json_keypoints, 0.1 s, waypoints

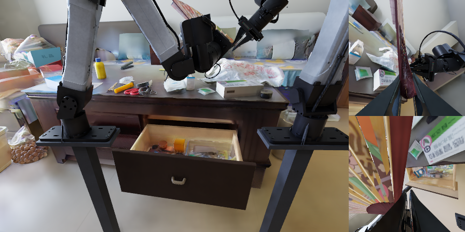R 302 -174 729, 21 62 -76, -32 -69 -65, 9. L 222 -101 742, 94 -34 11, -30 -60 75, 21. Camera -408 1 801, 89 7 -45, 6 -100 -3
{"right": {"points": [277.6, -249.0, 819.3, 306.9, -164.5, 738.0, 297.7, -184.3, 719.2]}, "left": {"points": [109.3, -60.8, 729.7, 215.5, -113.5, 757.7, 227.8, -88.8, 727.0]}}

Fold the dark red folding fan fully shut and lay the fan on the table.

{"right": {"points": [297.5, -220.8, 853.4, 327.7, -128.3, 781.7, 328.3, -149.2, 761.0]}, "left": {"points": [109.7, -61.8, 729.2, 216.9, -112.7, 752.8, 226.1, -94.8, 730.3]}}
